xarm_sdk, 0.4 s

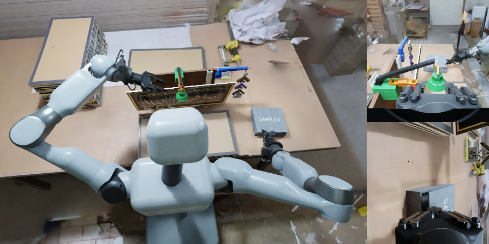R 320 -551 66, 82 -9 -57, 56 -7 82, 0. L 428 1 425, 0 -86 -50, -100 0 0, 41. Camera -193 -37 1215, 47 -3 -88, -9 -100 -1
right.set_servo_cartesian([320.4, -551.0, 66.5, 124.5, -0.6, 83.4])
right.set_gripper_position(0)
left.set_servo_cartesian([428.0, 0.6, 425.2, -180.0, -59.9, -90.0])
left.set_gripper_position(387)

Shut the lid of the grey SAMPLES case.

right.set_servo_cartesian([318.8, -551.9, 59.3, 124.5, -0.5, 83.4])
left.set_servo_cartesian([427.9, 0.4, 425.2, -180.0, -59.9, -90.0])
left.set_gripper_position(388)
